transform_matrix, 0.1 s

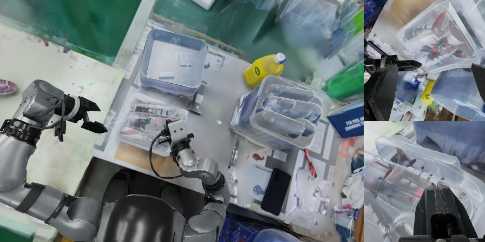R 299 -26 89, 73 43 -52, 51 -86 0, 0. L 255 173 164, -5 -64 -76, 74 49 -46, 76. Camera 151 30 843, 21 -13 -97, 16 -97 16
right matrix: 0.452 0.506 0.734 0.299 0.263 -0.862 0.432 -0.026 0.852 -0.002 -0.523 0.089; gripper: 0.000
left matrix: -0.673 0.738 -0.052 0.255 0.588 0.490 -0.644 0.173 -0.450 -0.463 -0.763 0.164; gripper: 0.076

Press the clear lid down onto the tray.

right matrix: 0.447 0.504 0.739 0.300 0.264 -0.864 0.429 -0.027 0.855 0.003 -0.519 0.086
left matrix: -0.674 0.737 -0.052 0.255 0.587 0.491 -0.644 0.173 -0.449 -0.465 -0.763 0.164; gripper: 0.077
